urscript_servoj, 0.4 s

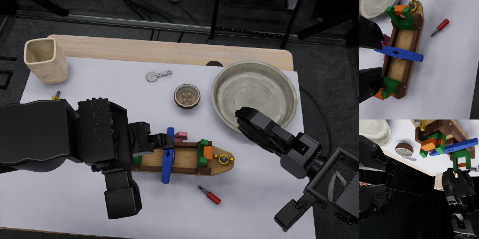R joints -101 -82 133 -139 31 14 -10, 415 -92 203, 62 75 -24, 5 27 96, 26. L joints -89 61 -97 -137 -23 2 -70, 360 97 138, 25 -21 -94, -18 95 -26, 34. Camera 155 21 759, 41 3 -91, 7 -100 0
servoj([-1.7707, -1.4236, 2.3272, -2.4206, 0.5454, 0.2406, -0.1755]) # right
rq_move(175) # right
servoj([-1.5504, 1.0593, -1.6905, -2.3917, -0.3932, 0.0419, -1.2206]) # left
rq_move(149) # left

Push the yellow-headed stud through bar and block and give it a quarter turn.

rq_move(176) # right
servoj([-1.5505, 1.2518, -1.6160, -2.4595, -0.2544, 0.1558, -1.1312]) # left
rq_move(147) # left
